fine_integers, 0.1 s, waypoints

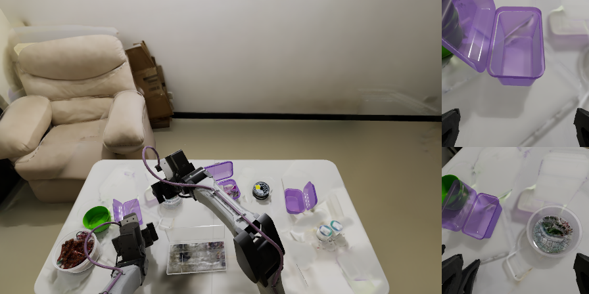R 402 182 207, 34 60 -72, 69 -68 -24, 89. L 292 300 72, 71 35 -62, 44 -90 0, 89. Camera -55 -18 911, 68 0 -73, 0 -100 0
40203,18174,20729,-23872,-8704,-7796,8865,29156,29986,7196,-25884,-6054,-12633,8907

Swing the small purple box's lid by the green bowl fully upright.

40180,18180,20801,-23876,-8672,-7756,8921,28977,29693,7354,-26122,-6016,-12460,8960
